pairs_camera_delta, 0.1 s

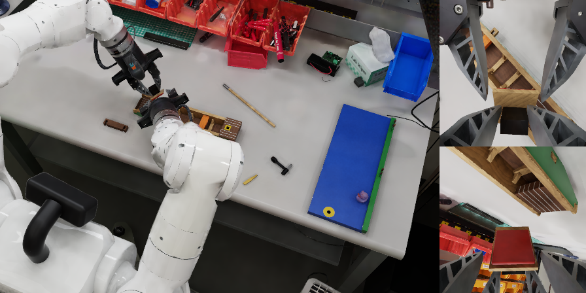R -173 -141 1306, -24 -48 84, -86 50 5, 53. L -186 -161 1313, 38 58 72, -85 53 2, 24. Camera 1181, 0 -51 -86

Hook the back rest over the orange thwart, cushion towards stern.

R: position x=-1 y=+0 z=+1 rotation rx=-0.2 ry=-0.2 rz=+0.1 grip=-5 | L: position x=+0 y=+0 z=+0 grip=-24
